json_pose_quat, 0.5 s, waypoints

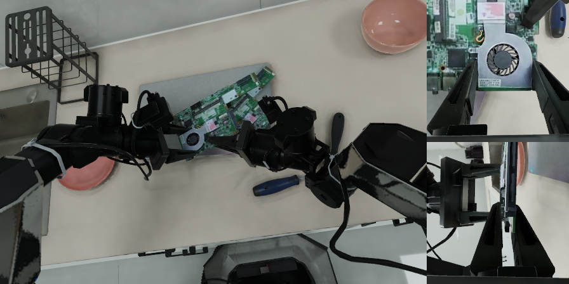R 370 29 128, 41 89 -19, -10 -16 -98, 5. L 384 89 128, 7 -73 -68, -96 -23 15, 50. Camera 143 -42 720, 36 12 -93, -15 -97 -18
{"right": {"position": [0.370, 0.029, 0.128], "rotation": [0.623, -0.751, 0.174, -0.132], "gripper": 0.005}, "left": {"position": [0.384, 0.089, 0.128], "rotation": [0.298, 0.737, -0.544, 0.269], "gripper": 0.050}}

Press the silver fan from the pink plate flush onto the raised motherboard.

{"right": {"position": [0.370, 0.030, 0.131], "rotation": [0.627, -0.748, 0.171, -0.133], "gripper": 0.000}, "left": {"position": [0.383, 0.091, 0.147], "rotation": [0.281, 0.740, -0.546, 0.275], "gripper": 0.009}}
